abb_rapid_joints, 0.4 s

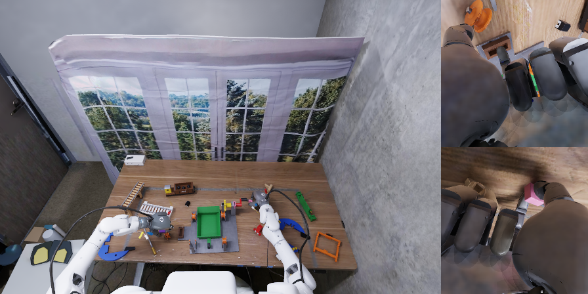R joints -38 -33 -30 -83 -35 -20 12, 658 -226 9, 14 23 -96, -87 49 -1, 9, tips -66 -153 222, -66 -169 224, -35 -148 128, -15 -150 123, 1 -156 117. L joints 55 71 10 -102 60 -54 1, 425 268 89, 21 14 -97, 61 -79 2, 40, tips -60 146 221, -60 196 222, -27 155 120, -5 155 118, 13 161 109. Camera -129 -55 1312, 70 1 -71, 1 -100 -1
T_ROB_R: MoveAbsJ [-38.5,-32.7,-30.0,-83.1,-35.3,-20.1,12.0], vmax, fine, tool0;
T_ROB_R: g_MoveTo 9.2;
T_ROB_R: Set_thumb [-66.2,-152.7,222.2];
T_ROB_R: Set_index [-65.9,-169.1,224.1];
T_ROB_R: Set_middle [-34.6,-147.6,128.2];
T_ROB_R: Set_ring [-14.8,-149.8,122.6];
T_ROB_R: Set_little [1.1,-155.9,117.4];
T_ROB_L: MoveAbsJ [54.8,71.4,10.4,-101.8,60.0,-54.2,0.6], vmax, fine, tool0;
T_ROB_L: g_MoveTo 39.9;
T_ROB_L: Set_thumb [-59.6,145.8,221.0];
T_ROB_L: Set_index [-59.8,196.2,221.6];
T_ROB_L: Set_middle [-27.1,155.1,119.9];
T_ROB_L: Set_ring [-5.1,154.7,117.7];
T_ROB_L: Set_little [13.2,160.9,108.9];

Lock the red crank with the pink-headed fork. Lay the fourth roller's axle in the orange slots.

T_ROB_R: g_MoveTo 0.0;
T_ROB_R: Set_thumb [-66.3,-152.5,222.4];
T_ROB_R: Set_index [-65.7,-168.8,223.9];
T_ROB_R: Set_middle [-34.6,-147.7,128.1];
T_ROB_L: MoveAbsJ [52.9,70.1,11.0,-101.7,61.0,-55.8,-0.3], vmax, fine, tool0;
T_ROB_L: g_MoveTo 40.6;
T_ROB_L: Set_little [13.2,161.0,108.8];
